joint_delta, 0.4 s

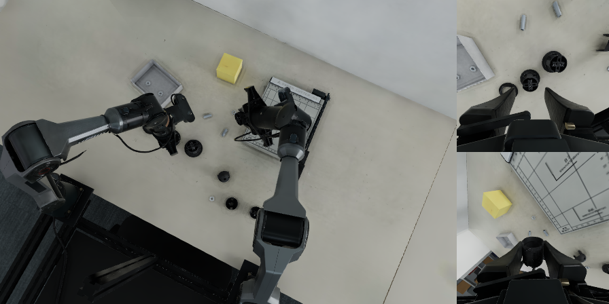R joints 15 118 -93 37 60 37, 416 -73 123, 6 52 -85, -61 -65 -45, 37. L joints -34 106 -67 0 54 7, 286 113 76, 2 -1 -100, -64 -77 -1, 53. Camera 130 -156 1101, 17 8 -98, 43 -90 0

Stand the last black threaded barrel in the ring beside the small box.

R515476528580495441487 L502498497496503504501
